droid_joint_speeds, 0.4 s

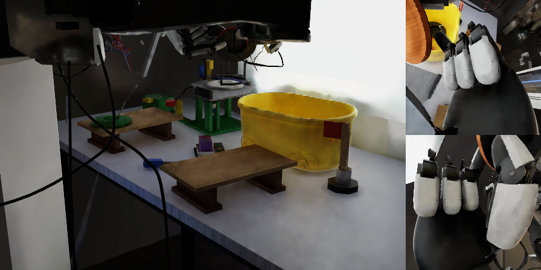R joints -9 -70 61 -8 35 -69, 491 57 310, 11 79 -61, -46 -50 -73, 10, tips 34 92 72, 35 56 76, 22 77 10, 38 76 -3, 52 74 -17. L joints 6 -48 70 -66 76 -98, 451 96 294, 79 -44 -43, -60 -70 -40, 42, tips 32 -102 75, 33 -34 78, 21 -71 12, 36 -70 -1, 51 -70 -13. Camera -400 -886 438, 60 74 -30, 78 -63 0

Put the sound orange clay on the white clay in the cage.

[0.00, 0.00, 0.00, 0.00, 0.00, 0.00, 1.00, 0.000, 0.000, 0.000, 0.000, 0.000, 0.000, 0.000, 0.000, 0.000, 0.000, 0.000, 0.000, 0.000, 0.000, 0.000, 0.01, -0.01, 0.01, -0.01, 0.00, 0.01, 0.49, 0.000, 0.000, 0.000, 0.000, 0.000, 0.000, 0.000, 0.000, 0.000, 0.000, 0.000, 0.000, 0.000, 0.000, 0.000]
